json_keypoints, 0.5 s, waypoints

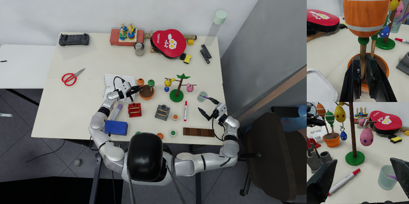R 324 -279 151, 69 71 -17, 72 -70 -1, 82. L 416 89 117, 50 -85 -18, -86 -51 -1, 7. Camera -5 -18 1004, 35 2 -94, 6 -100 0
{"right": {"points": [241.3, -363.3, 171.5, 287.1, -242.9, 151.1, 360.3, -314.2, 150.2]}, "left": {"points": [356.2, 190.5, 138.4, 404.6, 82.0, 117.1, 427.9, 95.7, 117.3]}}

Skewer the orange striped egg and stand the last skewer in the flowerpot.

{"right": {"points": [241.3, -363.4, 171.3, 287.0, -242.9, 150.9, 360.4, -314.5, 150.0]}, "left": {"points": [356.5, 191.0, 120.3, 407.3, 84.0, 98.5, 424.6, 94.1, 98.7]}}
